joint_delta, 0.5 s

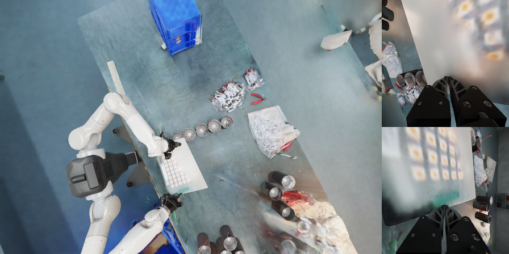R joints 98 -49 -116 -131 52 7 14, 382 -330 281, 58 10 -81, 82 -12 56, 0. L joints -13 -61 4 -100 -15 56 -66, 460 5 280, 32 -12 -94, -92 21 -34, 0. Camera 573 30 1333, 2 5 -100, 95 -32 0

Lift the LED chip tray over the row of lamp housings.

R520504452529472433513500 L488439506528449514534500
